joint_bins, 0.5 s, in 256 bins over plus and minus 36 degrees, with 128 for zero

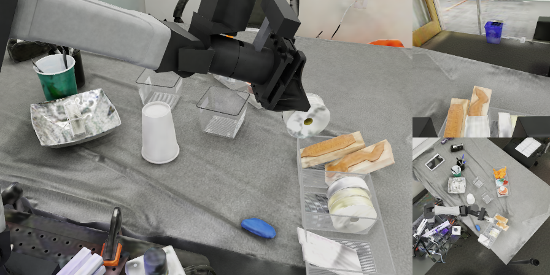R joints -41 103 75 6 22 13, 362 -388 224, 40 -85 -35, -91 -40 -7, 24. Camera -223 -393 597, 75 22 -62, 28 -96 0

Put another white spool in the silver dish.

176 79 110 70 96 89 0
